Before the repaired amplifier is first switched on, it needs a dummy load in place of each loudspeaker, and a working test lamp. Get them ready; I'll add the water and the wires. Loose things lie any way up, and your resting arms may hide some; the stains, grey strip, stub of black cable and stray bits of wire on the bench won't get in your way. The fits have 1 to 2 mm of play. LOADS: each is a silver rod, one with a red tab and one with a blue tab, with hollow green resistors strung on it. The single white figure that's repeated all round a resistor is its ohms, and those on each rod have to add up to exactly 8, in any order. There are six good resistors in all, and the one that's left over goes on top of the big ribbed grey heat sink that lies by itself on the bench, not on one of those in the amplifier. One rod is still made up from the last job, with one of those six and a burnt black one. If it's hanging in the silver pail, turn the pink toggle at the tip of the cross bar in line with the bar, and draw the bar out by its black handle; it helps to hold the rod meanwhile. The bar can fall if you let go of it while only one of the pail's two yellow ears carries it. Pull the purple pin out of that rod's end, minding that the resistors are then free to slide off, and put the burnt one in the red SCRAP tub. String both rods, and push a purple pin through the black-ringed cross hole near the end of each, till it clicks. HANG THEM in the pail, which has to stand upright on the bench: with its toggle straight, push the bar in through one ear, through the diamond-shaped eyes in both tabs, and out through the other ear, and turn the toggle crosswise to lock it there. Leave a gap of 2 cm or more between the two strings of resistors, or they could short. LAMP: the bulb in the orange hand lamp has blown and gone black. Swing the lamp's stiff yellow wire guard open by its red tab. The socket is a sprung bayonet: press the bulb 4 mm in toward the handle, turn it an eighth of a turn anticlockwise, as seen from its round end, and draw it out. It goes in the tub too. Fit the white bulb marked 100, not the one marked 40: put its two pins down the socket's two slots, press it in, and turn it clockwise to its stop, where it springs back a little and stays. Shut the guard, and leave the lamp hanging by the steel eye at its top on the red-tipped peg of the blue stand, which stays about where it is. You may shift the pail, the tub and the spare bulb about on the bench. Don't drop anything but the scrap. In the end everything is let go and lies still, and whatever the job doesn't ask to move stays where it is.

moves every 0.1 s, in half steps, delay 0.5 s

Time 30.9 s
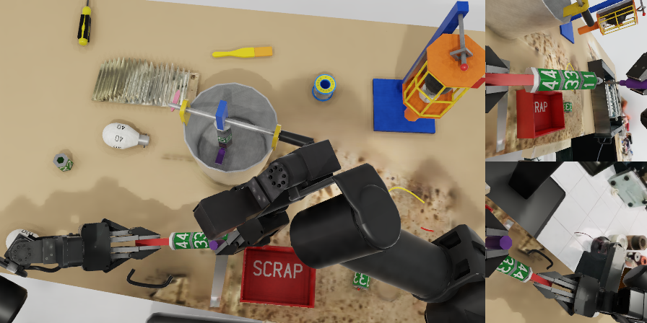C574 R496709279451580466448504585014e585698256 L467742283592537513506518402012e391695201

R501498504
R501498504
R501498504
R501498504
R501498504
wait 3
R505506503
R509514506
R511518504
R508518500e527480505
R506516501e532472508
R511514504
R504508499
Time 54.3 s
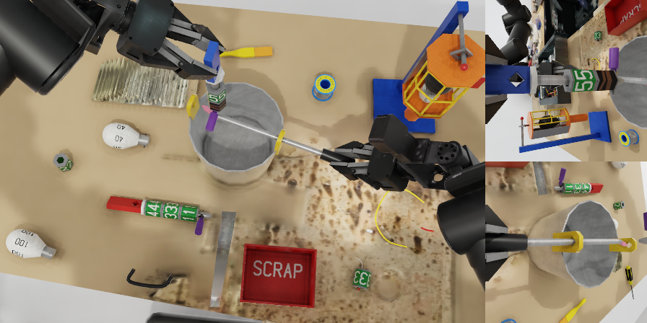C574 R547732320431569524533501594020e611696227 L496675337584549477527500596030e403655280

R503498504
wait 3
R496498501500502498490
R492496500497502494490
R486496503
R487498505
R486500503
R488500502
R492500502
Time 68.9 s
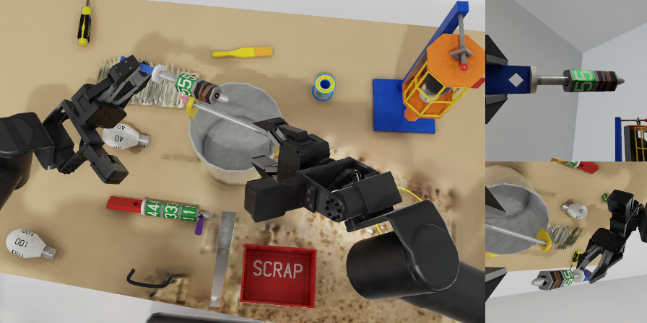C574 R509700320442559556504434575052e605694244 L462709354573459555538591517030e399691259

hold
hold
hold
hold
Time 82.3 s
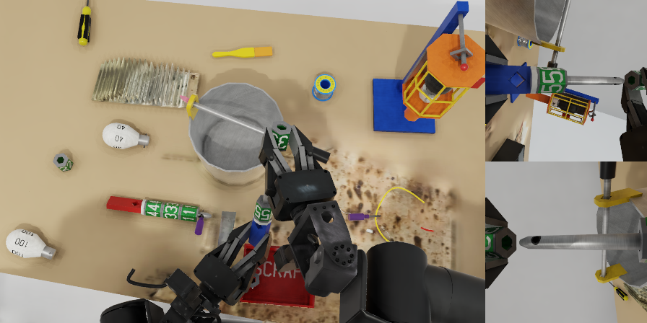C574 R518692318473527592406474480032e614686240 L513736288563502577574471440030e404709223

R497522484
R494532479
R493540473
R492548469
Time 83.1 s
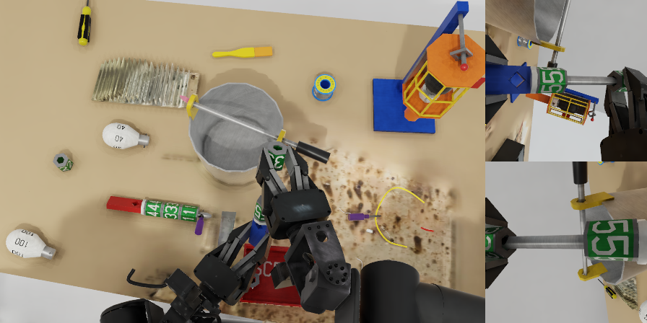C574 R517700312473528592406474480032e614689235 L513736288563502577574471440030e404709223

R497506494498498500514
R500504498500500500512
hold
R499504496
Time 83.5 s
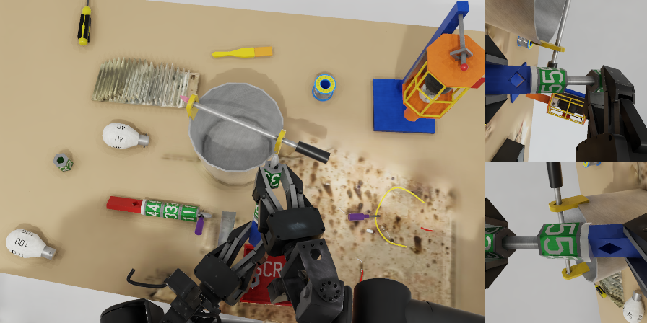C574 R516707308473529592405474481032e614692231 L513736288563502577574471440030e404709223

R499502496
hold
hold
hold
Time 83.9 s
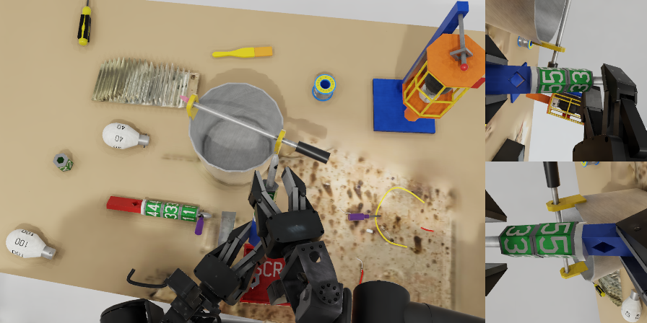C574 R516708307473529592406474480044e614692231 L513736288563502577574471440030e404709223

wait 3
R510492469
R521484439500498498500
R529504452498488488500
R537522481498480480500
R543530500499476474500
R542532506497476472500
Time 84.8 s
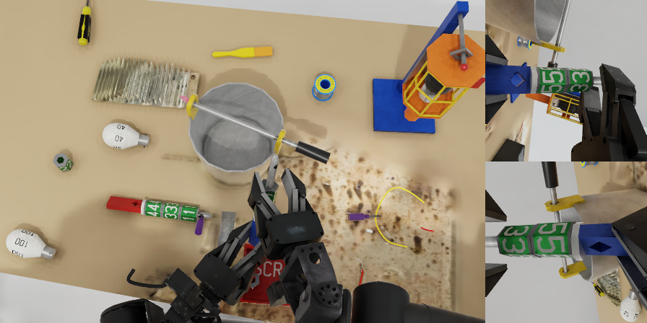C574 R517707306473529592406474480044e615691230 L513736288563502578574471440030e404709223

R547538511494472469500 L504496511508494511490
R552546515491468463500 L508490523516486521490
R560552517490464457500 L513480534526480530490
R560554517487462454500 L516476540531476535490
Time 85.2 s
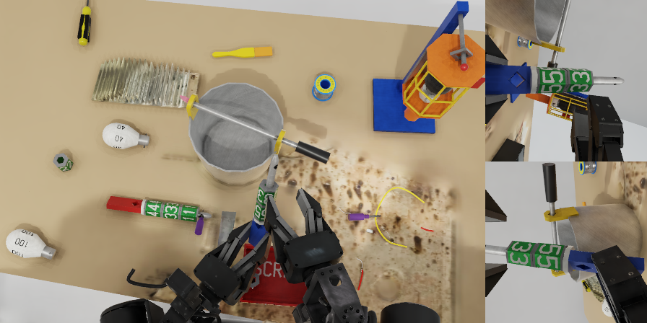C574 R522710298466533588406483470044e623682224 L513736288563502578574471440030e404710223

R563556519485462452500 L517474544531474537490
R557554520483460454500 L519474543531474537490
R553554520481462455500 L517474544531474537490
R550554517481462455500 L516474542532474539490
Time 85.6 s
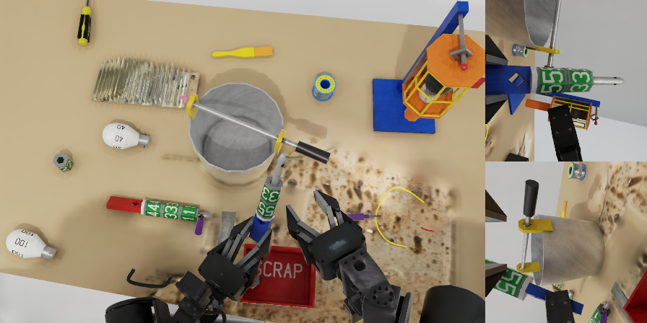C574 R531720298456549575414502448044e629668222 L514735291557502582581485444030e406711224

R545554514480460457500 L515480536529478533490
R543558512476460458500e470520565 L514484530524482528490
R541558511476460458500e465514570 L510490522517486523490
R540562505474462458500 L509490517513488516490
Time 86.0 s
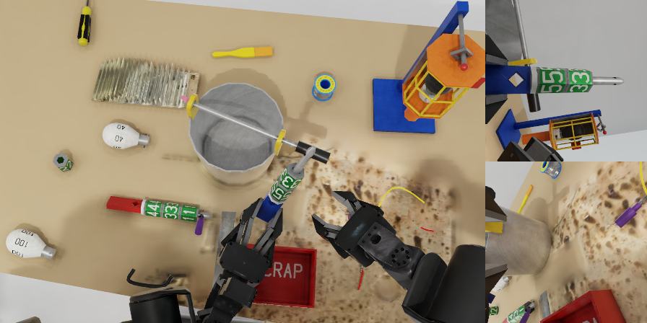C574 R543734299457574552439519423044e629664226 L517731300541495591589522461030e414715227

R537558503474464460500 L503496507507494507490
R536552505475466464500
R525538505481474473500
R520526506486482482500
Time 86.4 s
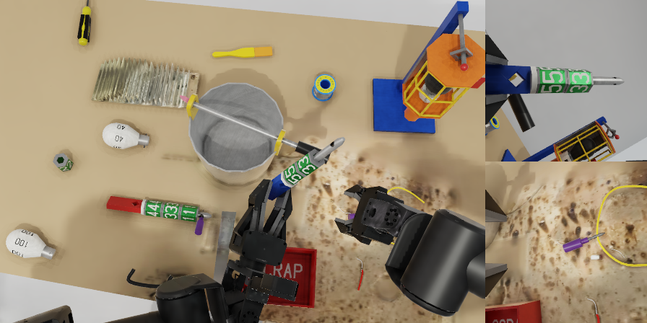C574 R554747301473592527472519406044e624667239 L520727307529485595585549482030e423718230

R509512504492490491500e483476530
R507502503e493478516
R503494507
R501498504
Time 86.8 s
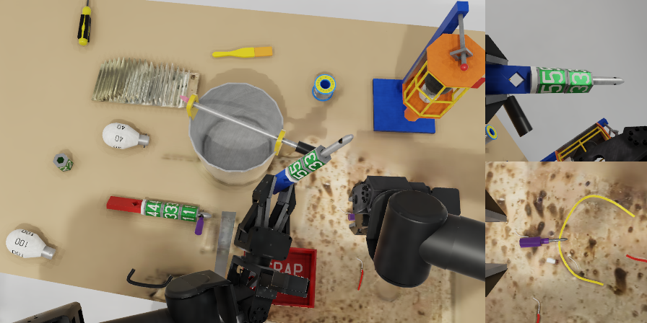C574 R560758301494600504501504400044e616666253 L521726308526482595583554487030e426719232

hold
hold
R500522502500500500488
R501546504500500500488
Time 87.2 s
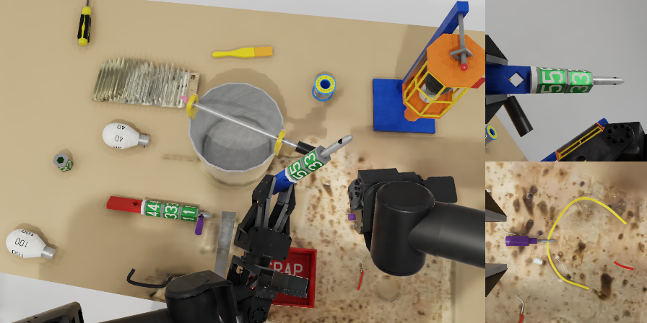C574 R562761301500600499508499400044e613663258 L521726308526482595583554487030e426719232

R504552497500500500492
R504544497
R502538498e483502516
R500534498e481498520
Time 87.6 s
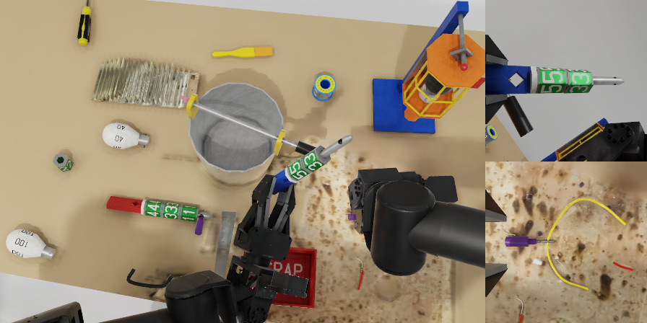C574 R562761302500600499508499400043e613663258 L521726308526482595583554487030e426719232

R503514506500500498467
R502504502500502498467
R500500502500500500480
R498500502500500500488
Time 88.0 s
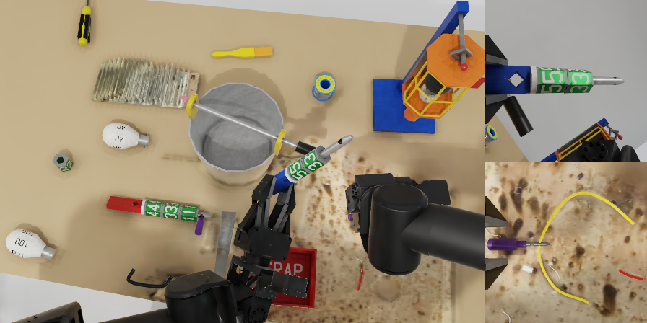C574 R562771301499600500508500400034e611667259 L521726308526482595583554487030e426719232

R500500502500500500487
R502500500500500500487
hold
R502466500
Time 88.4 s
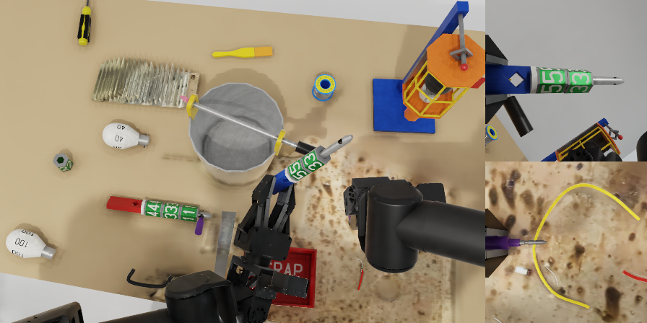C574 R563774302500600499507500400014e609666261 L521726308526482595583554487030e426719232

R500434500
R489402494498500509490
R478388482495500517490
R473378479494500522490
R469374475493498526490
R468372480493500526490
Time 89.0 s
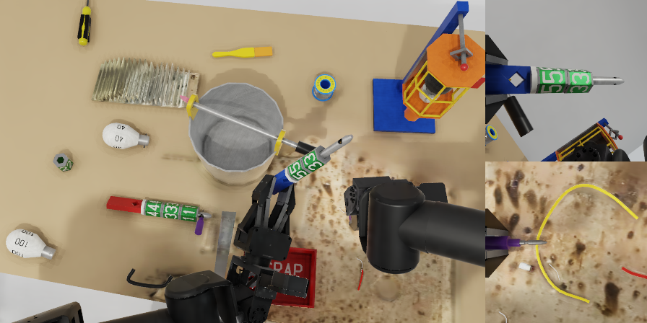C574 R563770301500600499508499400014e610664260 L521726308526482595583554487030e426719232

R466372482492502524490
R463372489494500523490
R464372491494500523490
R462372495494502523490
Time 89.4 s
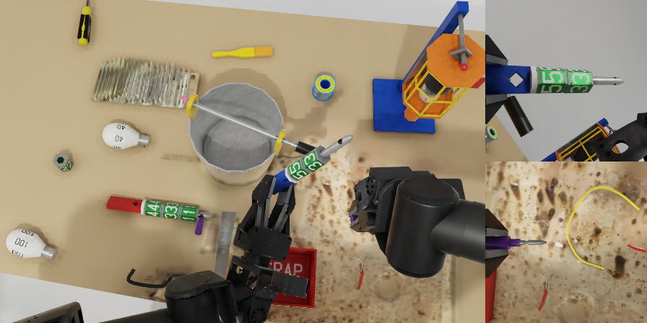C574 R559751296490599494508494400014e617655255 L521726308526482595583554487030e426719232

R461372499494504523490
R459372508494506522490
R458374516496506519490
R451380534497508515490
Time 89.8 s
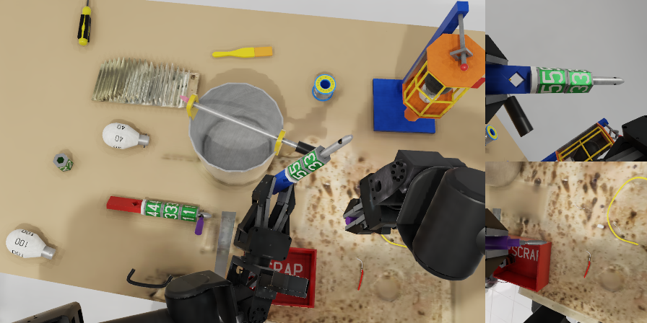C574 R550722290469594485509487401014e623646247 L521726308526482595583554487030e426719232

R448386549496510511490
R448424577502514502490
R452460601507516495490e433482576
R469504592508514488490e439498565
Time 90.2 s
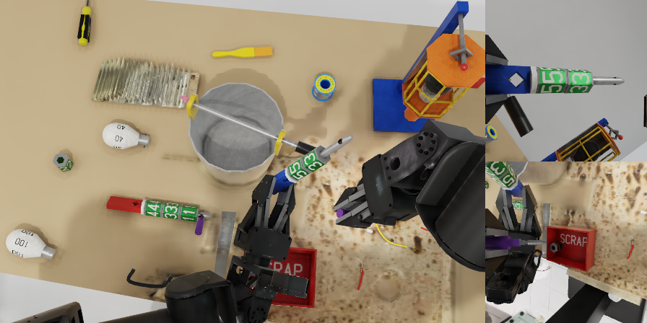C574 R541696289454586480509482402014e623639246 L521726308526482595583554487030e426719232

R482534577507512484490
R492542554505508485490
R496534542504504489490
R498518521501502496490
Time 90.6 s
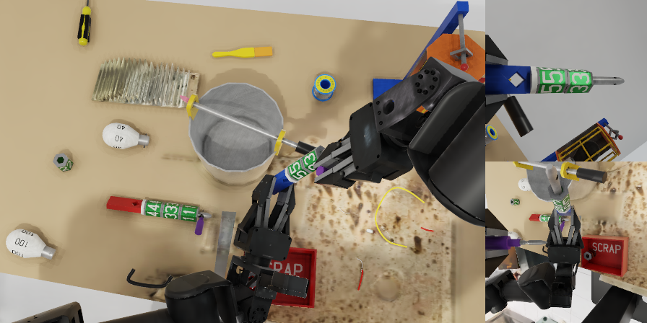C574 R531678302448584484501482402014e615632256 L521726308526482595583554487030e426719232

R499506504
hold
hold
hold
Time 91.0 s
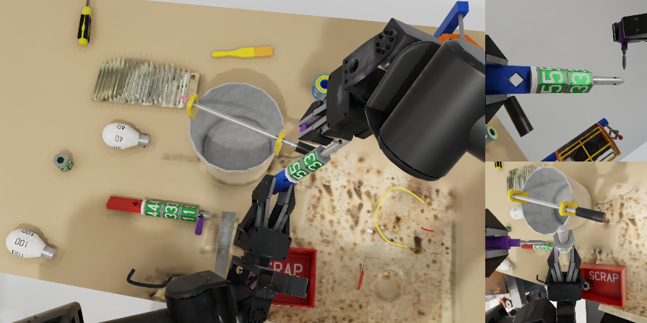C574 R528683317456590493492488401014e606632266 L521726308526482595583554487030e426719232

R506506499500502502490
R512510498499502506490
R516512497
R516512497
R512508498
R508506498 L498496502
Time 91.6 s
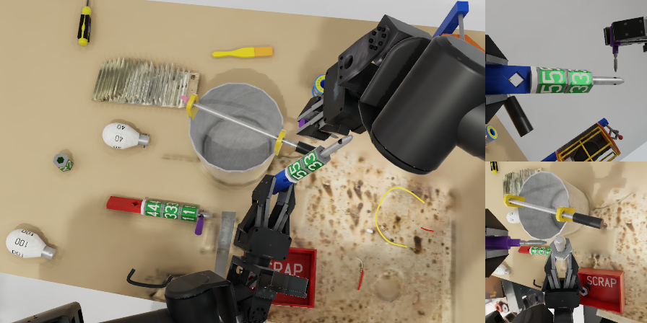C574 R528685318457590493491488401014e605633267 L521726308526482595583554487030e426719232

R506504499 L498496502
R506504499 L498496502
R506504499 L498496502
R506504501 L498496502
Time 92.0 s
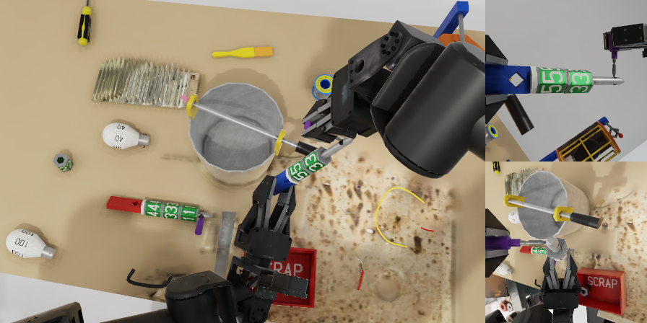C574 R530686318454589493492488401014e607635265 L521727308527482595583554487030e426719232

R506504501 L498496502
R506504499 L498496502
R506504499 L498496502
R506504501 L498496502
R504504501 L498496502
R504504501
R504504499
R504504499
R498498500
R492494502
R490494500
R487492498 L507510495
R489494498 L507510495
R494496499 L503506495
R496496501 L503506495
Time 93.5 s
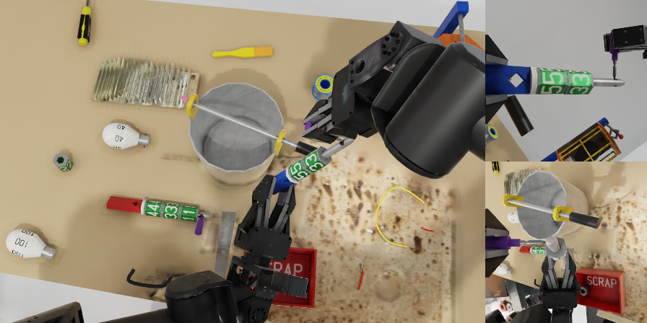C574 R530687318454589493491488401014e607635265 L520726309525482595583554488030e426719232

R496496501 L503506495
R498496500 L503508495
R498496498 L503508495
R498496498 L502506498
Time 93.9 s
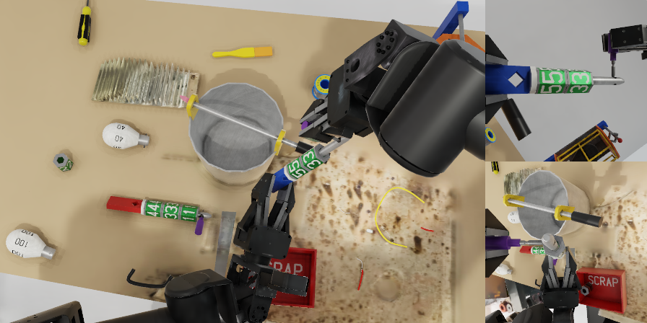C574 R529686318455589493491487401014e606634266 L520725309525481595584553488030e426719232

R498496500 L502506498
R498496500 L502506498
R498496500 L502506498
R498496500 L502506498
R498496500 L502506498
R498496500
R498496500
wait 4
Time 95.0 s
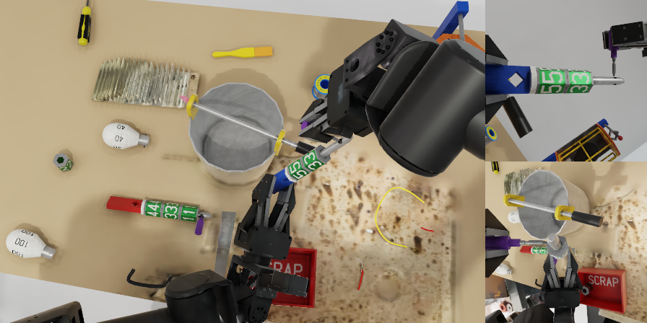C574 R529686318455589493491487401014e606634266 L521726309526482595583554488030e426719232

R498502500
hold
R504506499
R510508500
R514512499
R514512497
R509508496
R504506499
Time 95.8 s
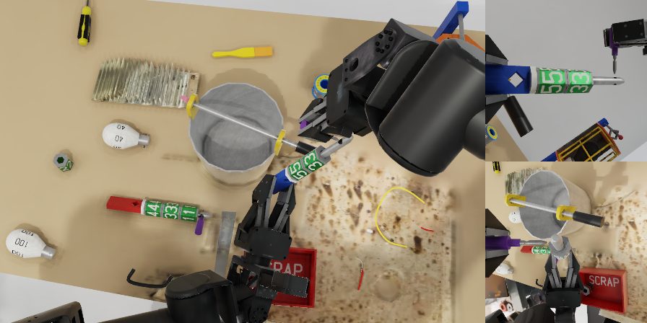C574 R528686318455589493491488401014e606634266 L521726308526482595583554488030e426719232

R502504500
R502504500
R502504500
R502504500
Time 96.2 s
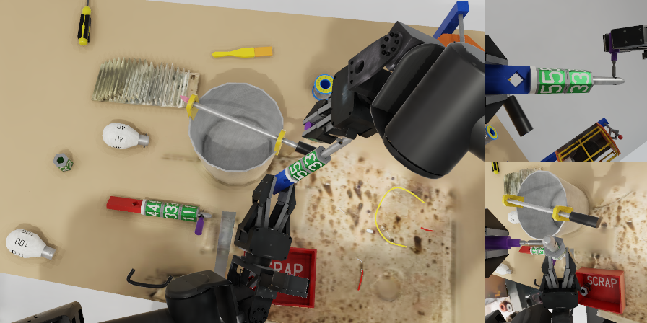C574 R530687318454589493491488401014e607635265 L521726308526482595583554487030e426719232

R502504500
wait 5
R508504498
R514508499
R516510497
R518510497
R516510497
R516510497
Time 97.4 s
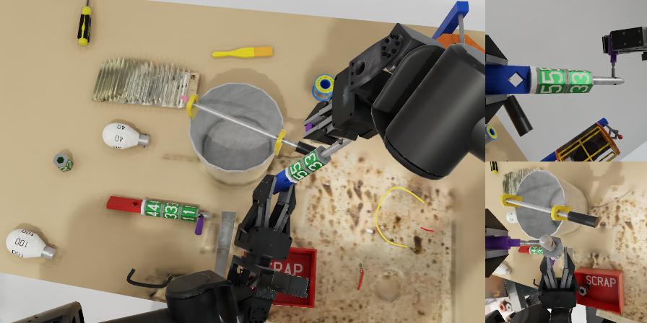C574 R531687318455589493491488401014e608635265 L521726308526482595583554487030e426719232

R510506498
R504502499
hold
hold
